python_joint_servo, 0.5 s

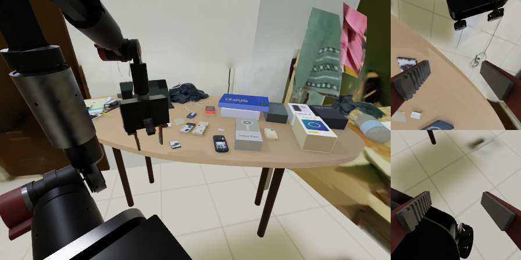R joints 84 -77 -104 -106 16 61 -7, 353 -216 -391, 54 25 -81, 40 -92 -2, 70. L joints -94 94 143 -116 1 -70 -23, 299 509 52, -1 -1 -100, -97 24 0, 70. Torso joints 220. Base. Head 47 28. Camera 80 39 364, 60 65 -47, 74 -68 0
right.servo_j([1.460, -1.352, -1.817, -1.852, 0.278, 1.061, -0.127])
right.gripper.move(0.070)
left.servo_j([-1.641, 1.644, 2.504, -2.026, 0.012, -1.228, -0.396])
left.gripper.move(0.070)
torso.move(0.220)
base.move(0.000, 0.000, 0.000)
head.move(0.824, 0.487)

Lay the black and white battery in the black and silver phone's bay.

base.move(0.024, 0.008, -0.041)
head.move(0.822, 0.487)
